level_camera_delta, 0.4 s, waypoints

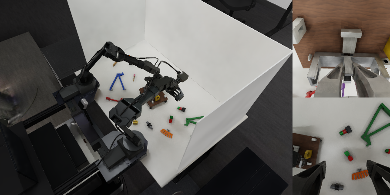R 170 960 711, 30 91 28, 63 3 -78, 67. L 18 1156 869, -24 96 -12, 45 0 -89, 12. Camera 1231, 0 81 58, 100 0 0

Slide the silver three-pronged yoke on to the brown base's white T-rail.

R500500500500500500500 L502500499500500500488
